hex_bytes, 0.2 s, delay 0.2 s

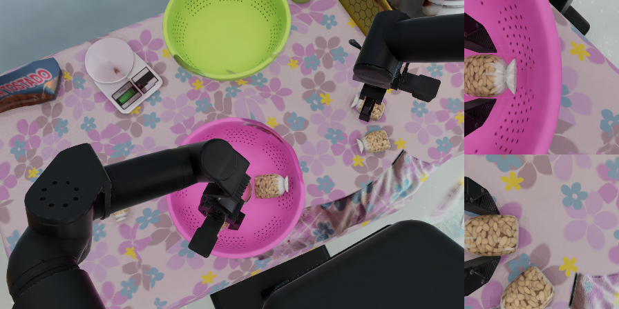R 392 932 306, 24 97 -11, -43 1 -90, 58. L -34 918 -4, -11 97 -21, -89 0 46, 64. Camera 951, 0 98 18, 100 0 0

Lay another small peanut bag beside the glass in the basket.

82280578B7FA8068029378238047787F98078075F1
